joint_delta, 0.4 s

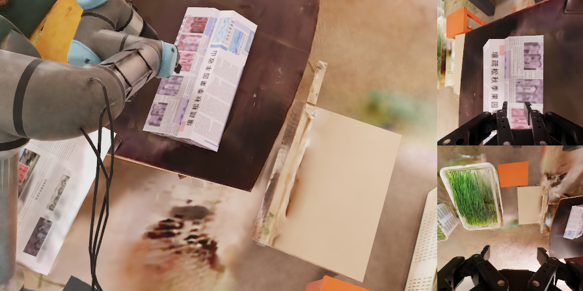R joints 46 -126 111 -95 -69 -42, 380 -329 598, 47 4 -88, -2 100 3, 87. L joints 104 -40 93 -140 -120 4, 631 431 86, 8 -49 -87, -16 85 -49, 34. Camera 163 53 1363, 25 13 -96, 46 -89 0

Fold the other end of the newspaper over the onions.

R500500500500500500501 L504475504523499504518
